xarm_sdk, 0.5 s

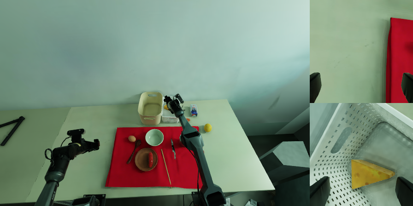R 643 -173 75, 63 3 -77, -67 -48 -57, 82. L 266 327 217, 56 6 -83, 11 -99 0, 100. Camera -76 -53 920, 67 0 -75, -3 -100 -3
right.set_servo_cartesian([643.4, -172.5, 75.4, -143.9, -16.5, -66.2])
right.set_gripper_position(696)
left.set_servo_cartesian([266.3, 327.5, 217.0, -179.9, -34.0, 6.1])
left.set_gripper_position(850)

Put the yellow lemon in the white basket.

right.set_servo_cartesian([601.9, -197.5, 137.0, -151.4, -15.4, -63.9])
right.set_gripper_position(702)
left.set_servo_cartesian([266.3, 327.4, 217.0, -180.1, -34.0, 6.1])
